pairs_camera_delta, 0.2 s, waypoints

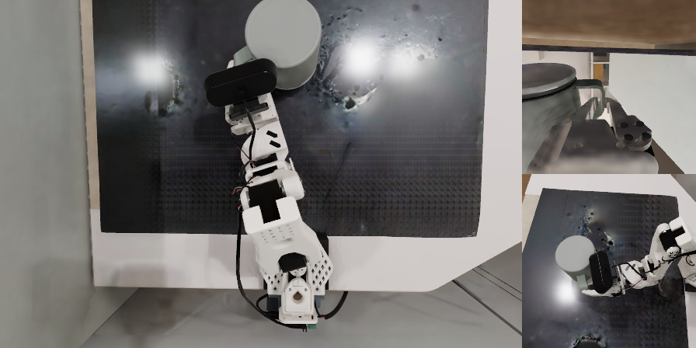R -40 -145 479, -29 -95 7, -95 30 11, 7. Camera 544, -6 8 -100

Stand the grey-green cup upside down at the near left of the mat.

position x=-52 y=+32 z=-25 rotation rx=-1.2 ry=+0.9 rz=-8.8 grip=-7
